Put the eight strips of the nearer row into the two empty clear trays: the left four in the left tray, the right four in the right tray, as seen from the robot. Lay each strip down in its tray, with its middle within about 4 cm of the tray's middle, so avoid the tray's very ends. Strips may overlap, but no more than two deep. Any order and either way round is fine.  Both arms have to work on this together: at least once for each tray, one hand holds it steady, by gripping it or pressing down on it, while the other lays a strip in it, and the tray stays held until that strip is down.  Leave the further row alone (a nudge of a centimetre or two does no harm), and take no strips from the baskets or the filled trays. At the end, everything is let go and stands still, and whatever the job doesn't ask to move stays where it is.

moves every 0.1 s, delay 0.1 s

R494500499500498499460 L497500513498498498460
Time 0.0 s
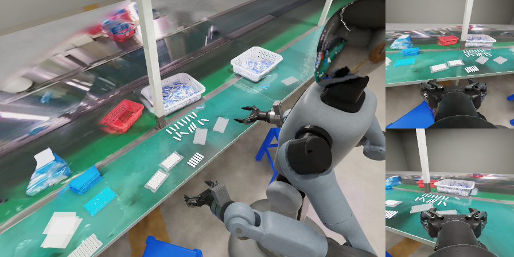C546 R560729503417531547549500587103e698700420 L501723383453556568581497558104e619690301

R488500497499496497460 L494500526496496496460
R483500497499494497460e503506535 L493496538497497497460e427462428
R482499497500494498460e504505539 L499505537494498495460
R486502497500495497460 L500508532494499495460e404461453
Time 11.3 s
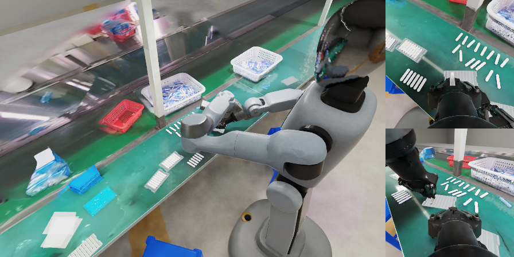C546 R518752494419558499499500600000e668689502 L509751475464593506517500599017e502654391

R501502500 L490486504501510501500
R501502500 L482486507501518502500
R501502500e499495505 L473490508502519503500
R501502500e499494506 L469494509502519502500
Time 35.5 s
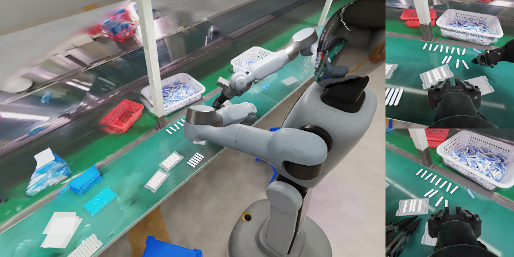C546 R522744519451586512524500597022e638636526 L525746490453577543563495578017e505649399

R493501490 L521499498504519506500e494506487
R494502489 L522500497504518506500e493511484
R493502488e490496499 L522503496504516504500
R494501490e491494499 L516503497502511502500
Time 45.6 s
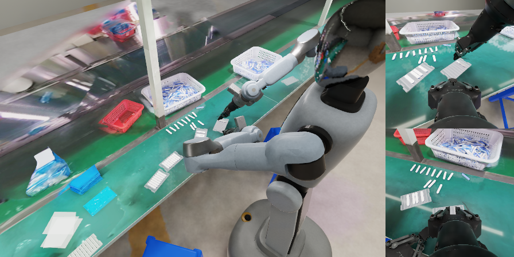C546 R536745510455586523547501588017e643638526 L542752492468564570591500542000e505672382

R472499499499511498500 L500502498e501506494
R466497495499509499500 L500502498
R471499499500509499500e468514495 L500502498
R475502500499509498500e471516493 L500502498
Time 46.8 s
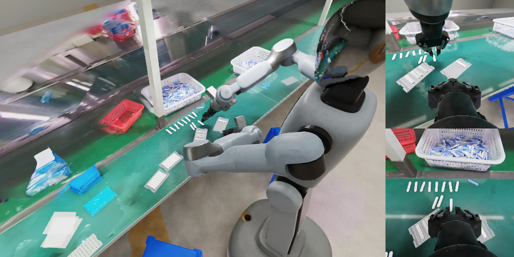C546 R514748508467589532571501571017e614647520 L542752492468564570591500542000e505674380

R496503500500503500500 L500501500
R496503500
R496502499500502499500
hold
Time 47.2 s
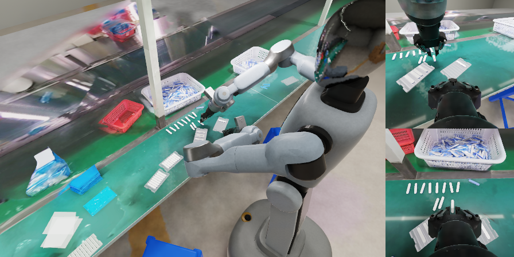C546 R512749508468589533573500568017e612648519 L542752492468564570591500542000e505674380

hold
hold
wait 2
R499503501
R498506503
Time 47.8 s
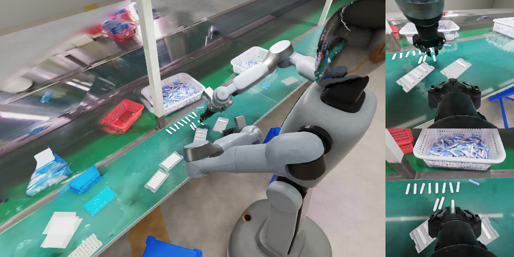C546 R512749508469589533574500568017e611648518 L542752492468564570591500542000e505674380

R497507503
R499504502
R500505500
R500507500
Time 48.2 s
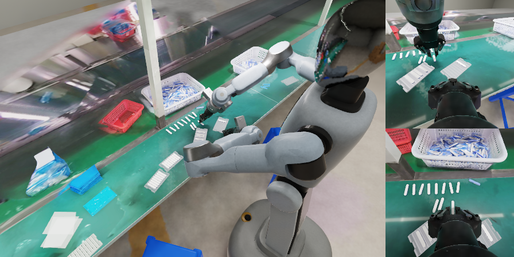C546 R511751509469589533574500567017e610649518 L542752492468564570591500542000e506674380

R501508500
R501505500
hold
hold
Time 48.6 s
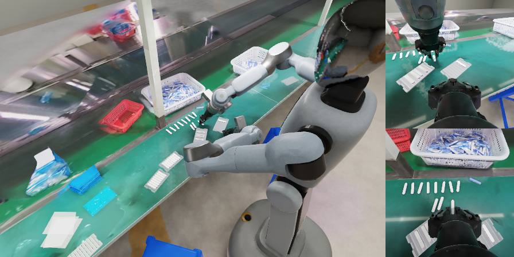C546 R511753509469589533574500567017e610650518 L542752492468564570591500542000e506674380

hold
hold
R500500500500500500483
R500500500499500500483
R502492500500499500491
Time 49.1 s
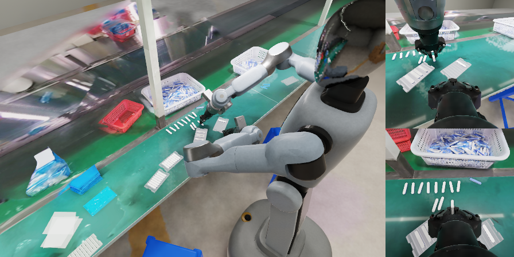C546 R511753508469589533574500568008e611649518 L542752492468564570591500542000e506674380

R504485500500497500494
R515481499500491500494
R527481498500486501494
R524488498500489500494
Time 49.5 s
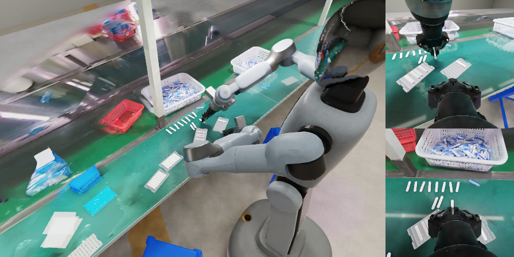C546 R517747509465589530566500576008e618646521 L542752492468564570591500542000e506674380

R525494494499490500494
R529495494500488500494e539497507
R537497497500489499494e545498507
R531501493499489500494
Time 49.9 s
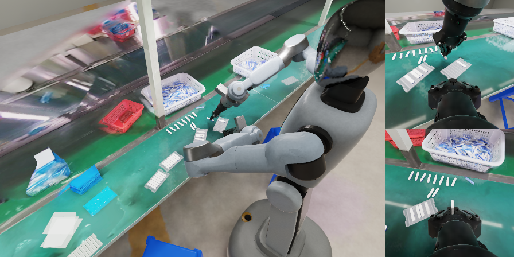C546 R529745508462589524553500585008e632643525 L542752492468564570591500542000e506674380

R525503495500490500494
R522504496500492500493
R516502496499493500494
R514502498500495500494
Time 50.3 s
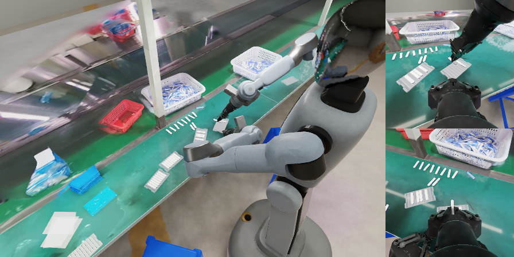C546 R537747506459589519543501590008e643642526 L542752492468564570591500542000e506674380

R509503500500496500493
R506505498
R504506500500498500493
R504507501
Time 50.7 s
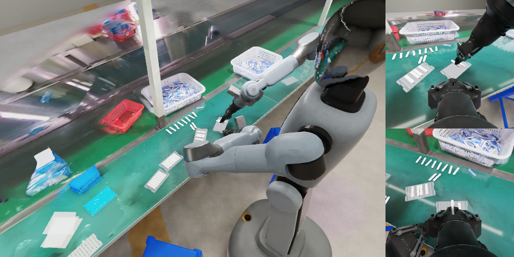C546 R540749506457589516538501593008e647642526 L542752492468564570591500542000e506674380

R505507502500499500494
R504506501
R503503501
hold
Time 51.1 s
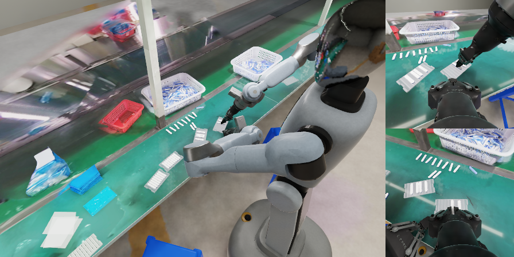C546 R541751506457589516537501593008e648642525 L542752492468564570591500542000e506674380

hold
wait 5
R500499500500499500514
R500498500500499500511
R498492500501501500508
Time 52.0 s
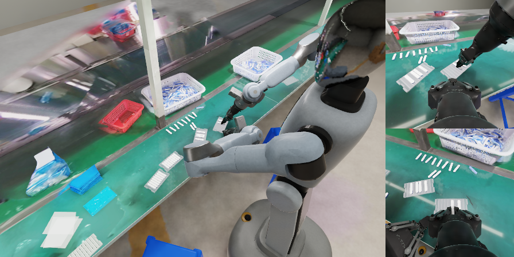C546 R542751506457589516536501593016e647642525 L542752492468564570591500542000e506674380

R496487500500502500500
R482485497500509500500
R471486498500517500500
R461489494500516501500
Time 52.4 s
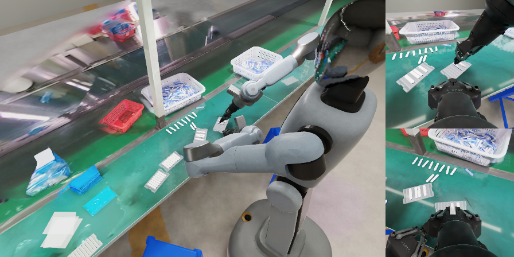C546 R536746505460589522549501587017e641642525 L542752492468564570591500542000e506674380

R463495498500515500500
R471498498500512500500
R470500499500513500500
R467502499500515500500
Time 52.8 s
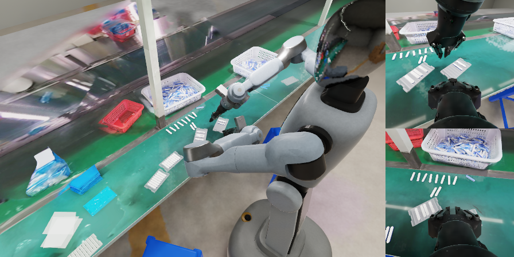C546 R523745505466589529566501575017e624646523 L542752492468564570591500542000e506674380

R469500498500512500500e465515488
R475502500500511500500e470513487
R477504500500512500500
R478504498500510500500
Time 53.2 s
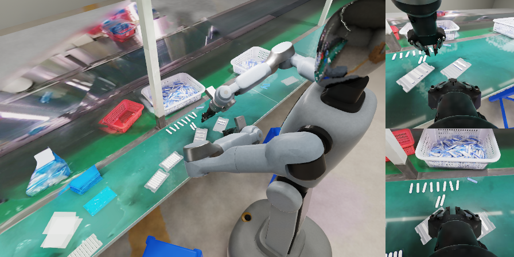C546 R512745503471589535578501563017e611651518 L542752492468564570591500542000e506674380

R482503500500508500500
R487504501500507500500
R489505500500506500500e482497491
R492506499500505499500e484495492
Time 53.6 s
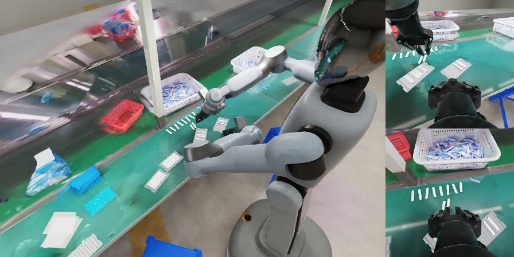C546 R506747502475589537584501554017e602653513 L542752492468564570591500542000e506674380

R493503502500504500500
R494503502500505500500
R494504500500505500500
R493504497500504500500e487497492
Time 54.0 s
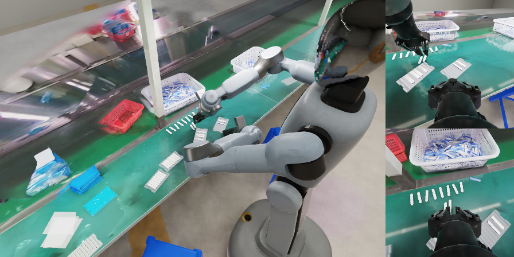C546 R504748503477589539587501549017e598652511 L542752492468564570591500542000e506674380

R496503500e490494495
R497500502
hold
hold
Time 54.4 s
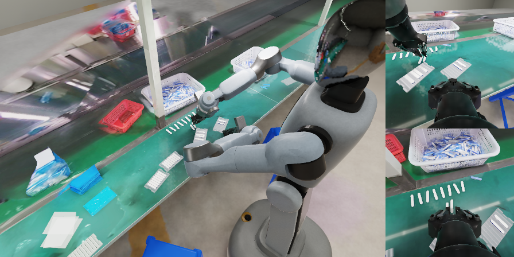C546 R502749503478589540588501547017e595651510 L542752492468564570591500542000e506674380

hold
R499502501
R498505503
R498507504
R500505502
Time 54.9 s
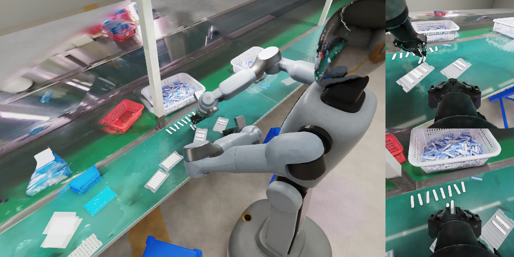C546 R502750504478589540588501547017e595651509 L542752492468564570591500542000e506674380

R500505501
R500507500
R501508500
R501505499
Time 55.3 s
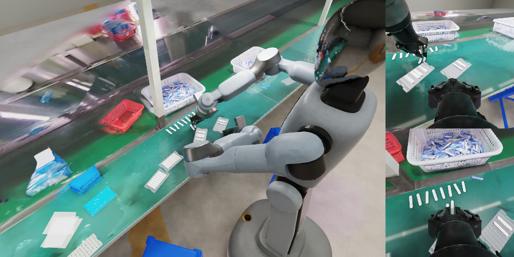C546 R501752504478589540588501547017e595652509 L542752492468564570591500542000e506674380

R501502499
hold
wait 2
R500502500500500499483
R500503500500500499483
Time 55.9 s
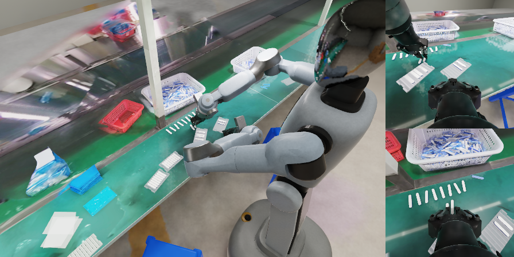C546 R501753504478589540588501547010e595653509 L542752492468564570591500542000e506674380

R500502500500500500491
R501501500500500500494
R502495500500499500494
R503489500500498500494
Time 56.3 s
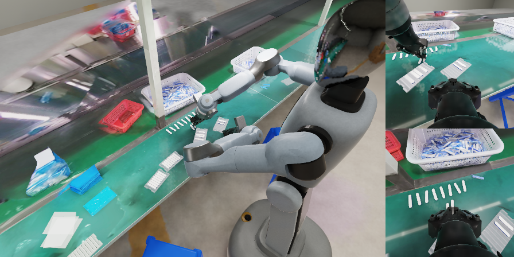C546 R502753504478589540588501547008e596652510 L542752492468564570591500542000e506674380

R513484500500491500494
R521482499499484500494
R531487499500483500493
R534490497500483500493
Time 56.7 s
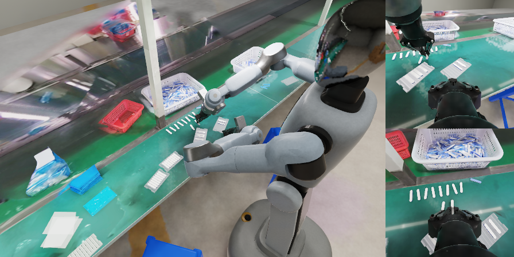C546 R508747505472589536581501559008e603648515 L542752492468564570591500542000e506674380

R526495495499488499493
R525496497500489500493
R530496496500485500493
R528499499500489499493
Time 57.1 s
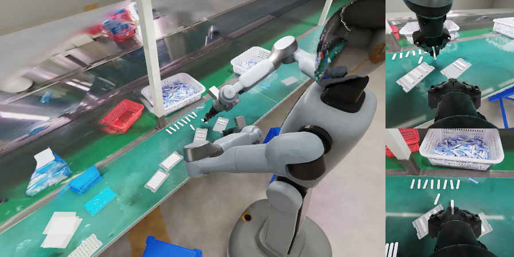C546 R519745504466589530567501574008e617643521 L542752492468564570591500542000e506674380

R525499497500489500493
R528500496500487500493
R528502500500490499493e535499505
R520502498499490500493e529501503
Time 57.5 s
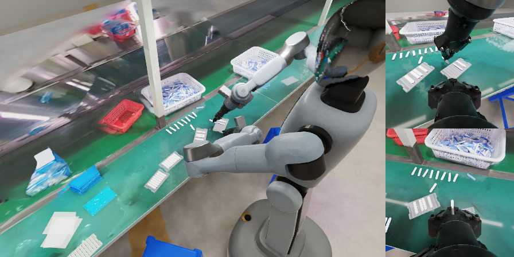C546 R532745504461589524552500585008e632640525 L542752492468564570591500542000e506674380

R517504497499491500493
R518505499500493500493
R513503498500493500493
R511503500500495499493
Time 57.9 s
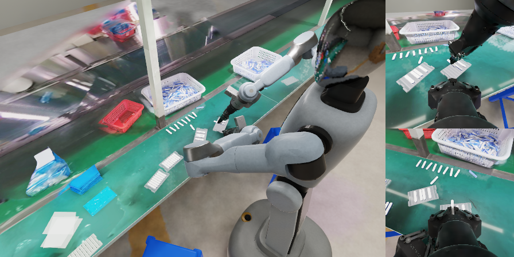C546 R537747503458589519543501590008e641640526 L542752492468564570591500542000e506674380

R506503501500497500493
R504505500500497500493
R504507500
R505508500500498499493
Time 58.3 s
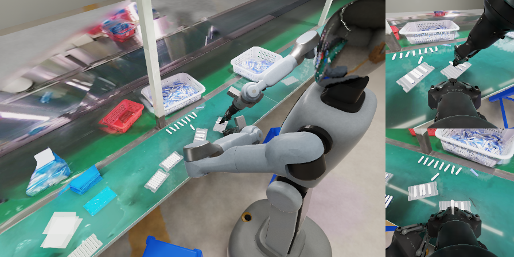C546 R540749503458589517538501592008e644640526 L542752492468564570591500542000e506674380

R504507501
R503504502
R501501502
R501500502
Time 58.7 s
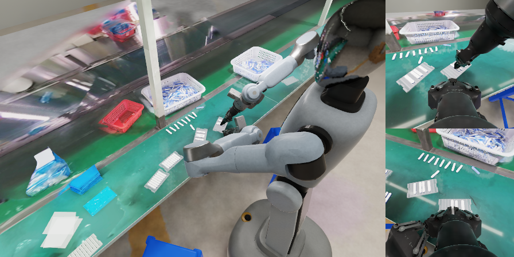C546 R540750503458589516537500593008e644640526 L542752492468564570591500542000e506674380

hold
hold
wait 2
R500500500500499500514
R500499500500499500510
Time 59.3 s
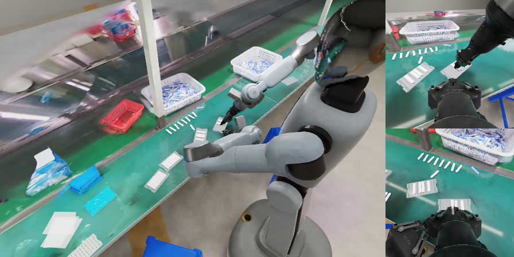C546 R541751503458589516537500593008e644640526 L542752492468564570591500542000e506674380

R498493501500501500508
R495486500500503500500
R481484498500510501500
R468486495500516501500
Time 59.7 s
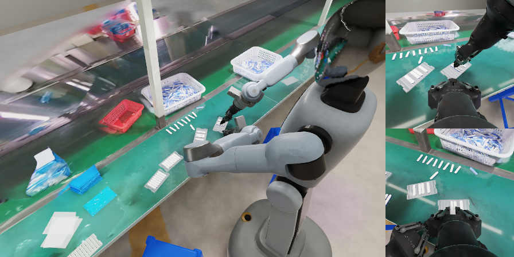C546 R539747504460589519544500590017e641640526 L542752492468564570591500542000e506674380

R476491495500509501500
R477496497500508501500
R471499499500513500500
R466497494500512500500
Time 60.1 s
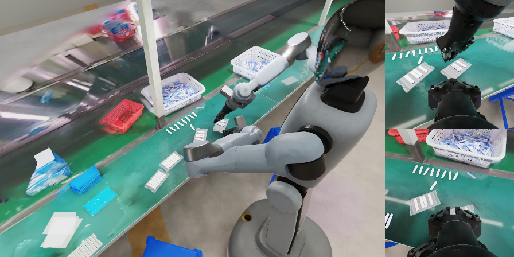C546 R529745502463589525556500583017e630642524 L542752492468564570591500542000e506674380

R468499497500512500500e464517490
R466501498500514500500e462519486
R469502496500513501500
R471502497500512501500
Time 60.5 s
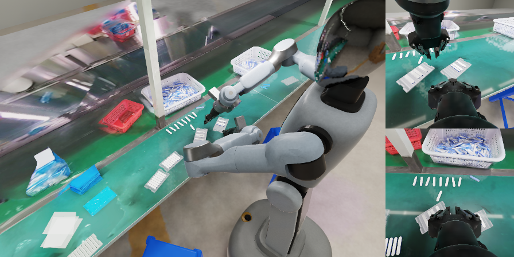C546 R514744499468589532572501570017e613648519 L542752492468564570591500542000e506674380

R475504499500512500500
R476502498500510500500
R481502499500509500500
R486504500500508500500
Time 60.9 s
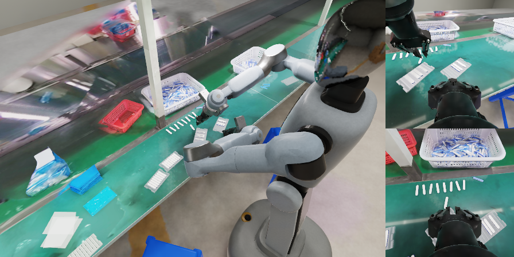C546 R505745499473589537581500559017e601651513 L542752492468564570591500542000e506674380

R490506499500506500500e483496491
R492505500499505500500e485493492
R492502502500504500500
R492502502501504500500
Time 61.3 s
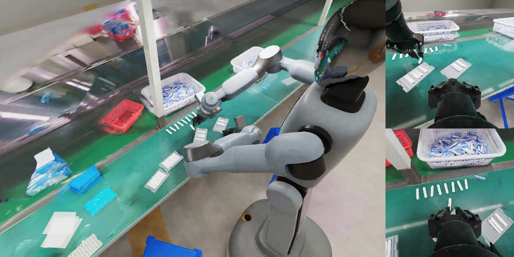C546 R502748498476589538585501553017e596651510 L542752492468564570591500542000e506674380

R493504499500504500500
R494505498500504500500
R496503500500504500500
R498501498
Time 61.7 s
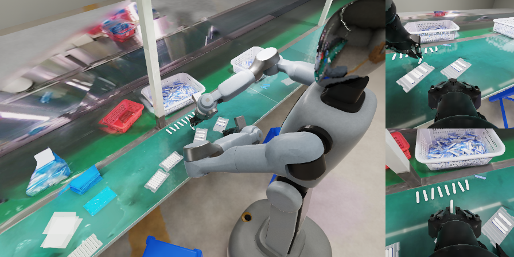C546 R500749498478589540587500549017e593652508 L542752492468564570591500542000e506674380

hold
hold
hold
R499503500
R498506502
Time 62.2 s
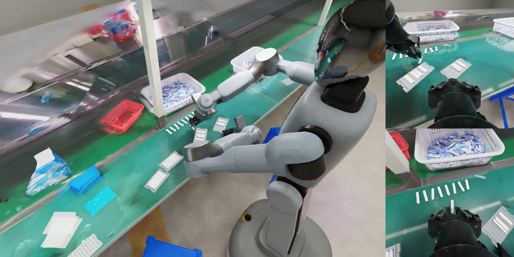C546 R499749498478589540588500548017e592652507 L542752492468564570591500542000e506674380

R498507503
R499505502
R500505501
R500507500
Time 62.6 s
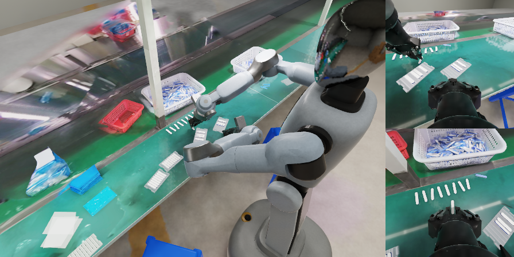C546 R499751499478589539588501547017e592653506 L542752492468564570591500542000e506674380

R500507500
R500504500
hold
hold
